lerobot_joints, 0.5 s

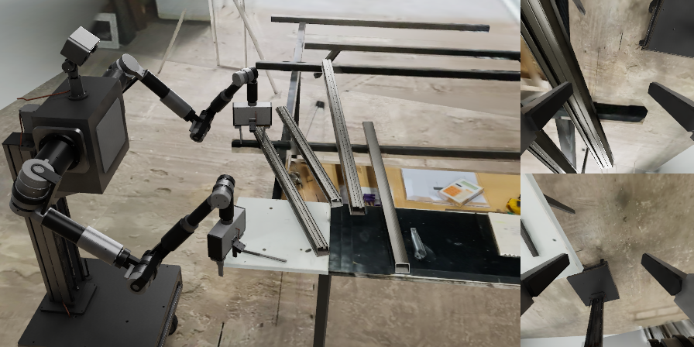R joints 151 -84 -91 -79 6 141 17, 603 -347 66, -1 0 -100, -31 -95 0, 82. L joints -133 -82 114 -104 -33 138 43, 587 369 67, 0 0 -100, -99 -15 1, 82. Torso joints 530. Base. Camera 839 -1569 1241, -9 82 -56, 99 11 0
{"right_j1.pos": 151.4, "right_j2.pos": -83.6, "right_j3.pos": -90.7, "right_j4.pos": -79.0, "right_j5.pos": 5.6, "right_j6.pos": 140.9, "right_j7.pos": 17.3, "right_grip.pos": 100, "left_j1.pos": -132.5, "left_j2.pos": -82.4, "left_j3.pos": 113.8, "left_j4.pos": -103.8, "left_j5.pos": -32.9, "left_j6.pos": 137.5, "left_j7.pos": 42.6, "left_grip.pos": 100, "t1.pos": 530.0, "forward.pos": 0.0, "left.pos": 0.0, "turn_left.pos": 0.0}

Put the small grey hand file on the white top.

{"right_j1.pos": 151.3, "right_j2.pos": -83.6, "right_j3.pos": -90.7, "right_j4.pos": -79.0, "right_j5.pos": 5.6, "right_j6.pos": 140.9, "right_j7.pos": 17.3, "right_grip.pos": 100, "left_j1.pos": -132.5, "left_j2.pos": -82.4, "left_j3.pos": 113.8, "left_j4.pos": -103.8, "left_j5.pos": -32.9, "left_j6.pos": 137.5, "left_j7.pos": 42.6, "left_grip.pos": 100, "t1.pos": 530.0, "forward.pos": 18.0, "left.pos": 16.3, "turn_left.pos": 2.6}
